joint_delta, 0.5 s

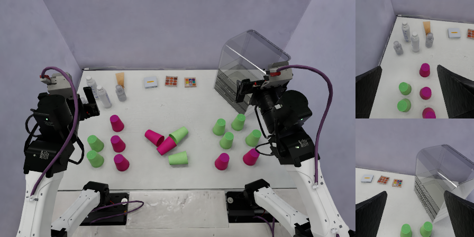R joints 19 47 66 -17 10 -4, 285 -239 441, 99 14 4, 14 -99 7, 86. L joints -11 44 72 -41 -22 -3, 247 322 391, 95 21 -22, 21 -98 -4, 86. Camera -168 1 946, 53 -1 -85, -1 -100 0

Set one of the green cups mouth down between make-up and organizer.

R478533435446458514500 L581549427520573511500
